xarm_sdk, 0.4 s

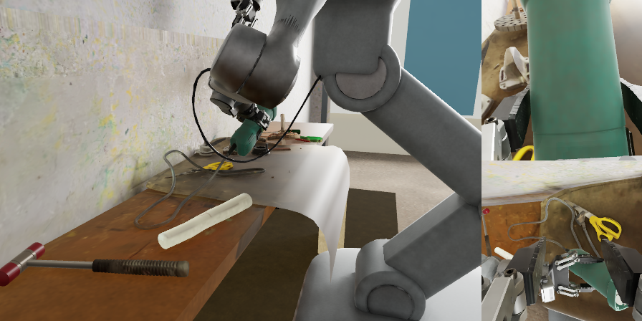R 365 -262 406, 31 51 -80, 1 -85 -53, 48. L 275 -192 138, 6 -86 -51, -97 8 -24, 65. Camera -55 929 325, 31 -92 -25, -95 -32 0
right.set_servo_cartesian([364.9, -262.4, 405.9, -146.5, -15.9, -9.3])
right.set_gripper_position(403)
left.set_servo_cartesian([274.7, -191.5, 137.6, -155.0, -56.1, -115.7])
left.set_gripper_position(548)

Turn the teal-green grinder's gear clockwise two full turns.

right.set_servo_cartesian([364.5, -268.9, 405.1, -147.0, -15.8, -9.5])
right.set_gripper_position(409)
left.set_servo_cartesian([257.1, -230.4, 111.4, -163.0, -49.3, -112.5])
left.set_gripper_position(205)
